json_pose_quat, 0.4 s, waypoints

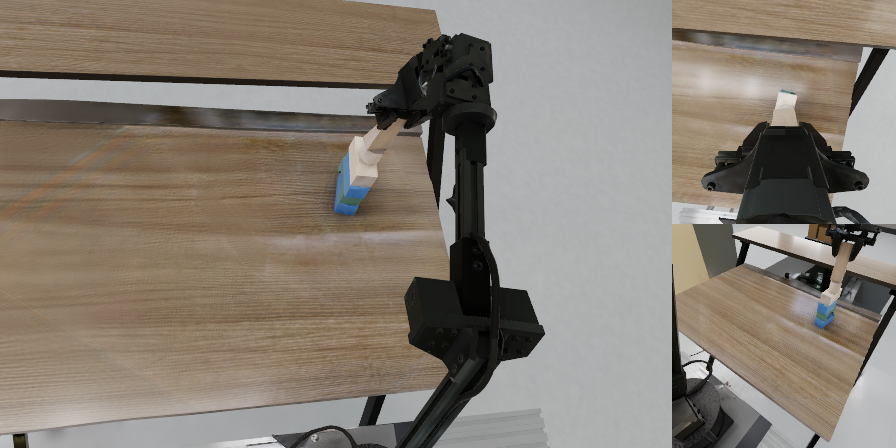R 405 -55 218, 21 3 -98, 12 -99 -1, 28. Camera -2 249 797, 40 -31 -86, -13 -95 28
{"arm": {"position": [0.405, -0.055, 0.218], "rotation": [0.009, -0.992, -0.061, -0.107], "gripper": 0.028}}

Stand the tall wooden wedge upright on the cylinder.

{"arm": {"position": [0.405, -0.054, 0.219], "rotation": [0.009, -0.992, -0.061, -0.109], "gripper": 0.015}}
